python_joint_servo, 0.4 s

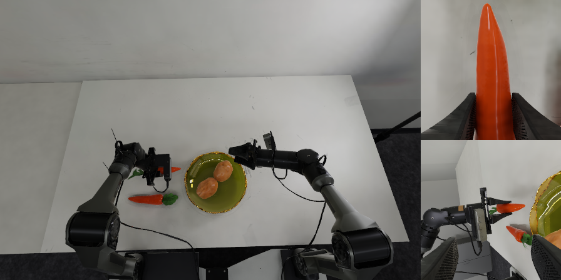R joints 6 93 -56 83 61 -27, 334 -66 223, 25 90 -36, -9 -35 -93, 65. L joints -4 105 -67 -17 58 93, 332 221 65, 1 -22 -98, -100 -4 0, 29. Camera 76 28 941, 40 -1 -91, -3 -100 0
right.servo_j([0.106, 1.623, -0.972, 1.443, 1.064, -0.472])
right.gripper.move(0.065)
left.servo_j([-0.072, 1.825, -1.166, -0.295, 1.007, 1.624])
left.gripper.move(0.029)

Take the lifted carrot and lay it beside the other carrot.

right.gripper.move(0.066)
left.servo_j([-0.069, 1.896, -1.079, -0.258, 0.864, 1.711])
left.gripper.move(0.000)
